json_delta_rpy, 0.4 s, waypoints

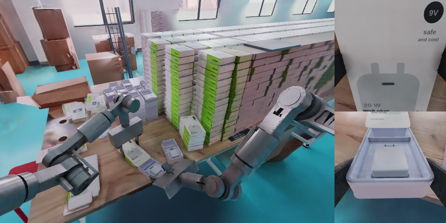R 485 42 52, 56 55 -61, 70 -71 1, 76. L 641 205 21, 0 -1 -100, 72 -70 0, 86. Base. Camera 52 -1 680, 82 1 -57, 1 -100 0

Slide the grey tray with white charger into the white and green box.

{"right": {"position": {"x": 24.9, "y": 26.8, "z": 0.1}, "rotation": {"roll": 0.0, "pitch": 0.1, "yaw": 0.0}, "grip": 0.74}, "left": {"grip": 0.88}}
